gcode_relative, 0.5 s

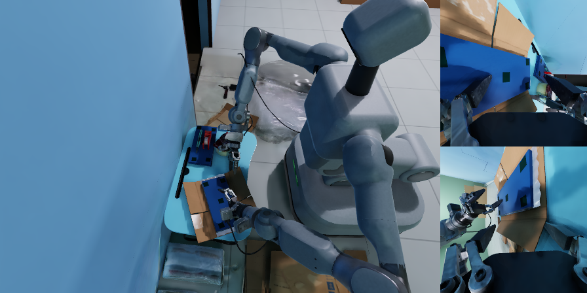R 376 48 48, 8 86 -50, 16 -50 -85, 101. L 435 187 64, 58 -54 -61, 20 -63 75, 101. Camera 433 573 1082, 0 -55 -83, -100 -1 0

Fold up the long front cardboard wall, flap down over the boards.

T1 G91 G1 X19.6 Y12.1 Z10.5 A0.0 B0.0 C0.0 S101.1
T2 G91 G1 X0.5 Y0.1 Z0.5 A0.0 B0.0 C0.0 S101.4
